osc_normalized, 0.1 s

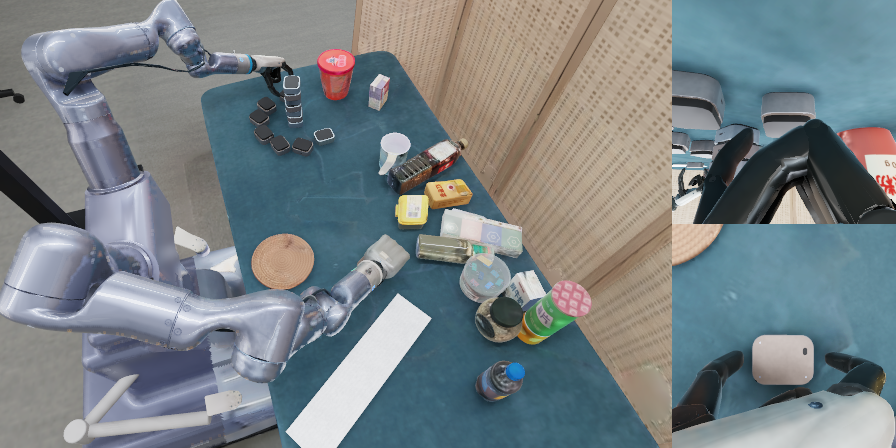R 474 -111 33, -19 34 -92, 87 49 0, 72, tips 7 84 131, -2 143 145, -13 80 91, -31 83 85, -46 81 73. L 432 557 37, 40 -55 -73, 81 59 0, 54, tips 14 90 123, 31 136 139, 33 73 86, 42 80 64, 57 79 56. Camera 252 -503 907, 17 50 -85, 95 -32 0

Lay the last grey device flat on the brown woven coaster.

[-0.001, 0.002, -0.019, 0.000, 0.000, 0.000, -0.51, 0.000, 0.000, 0.000, 0.000, 0.000, 0.000, 0.000, 0.000, 0.000, 0.000, 0.000, 0.000, 0.000, 0.000, 0.000, -0.041, 0.001, 0.064, 0.000, 0.000, 0.000, -0.20, 0.000, 0.000, 0.000, 0.000, 0.000, 0.000, 0.000, 0.000, 0.000, 0.000, 0.000, 0.000, 0.000, 0.000, 0.000]
